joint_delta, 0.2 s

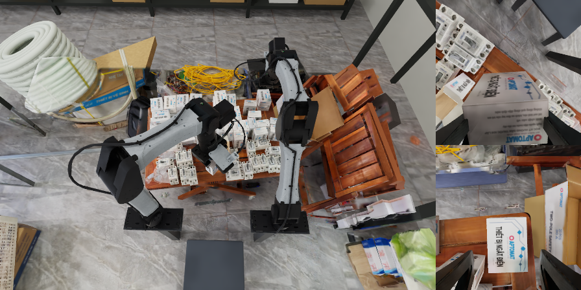R joints 2 136 132 -64 0 -1, 551 -207 128, 39 2 -92, 6 -100 0, 59. L joints -45 90 79 -79 9 88, 173 17 157, -12 -12 -99, -73 68 1, 50. Camera -154 -7 869, 48 1 -88, 2 -100 0

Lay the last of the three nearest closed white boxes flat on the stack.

R511399417511515532518 L504508628471509438495
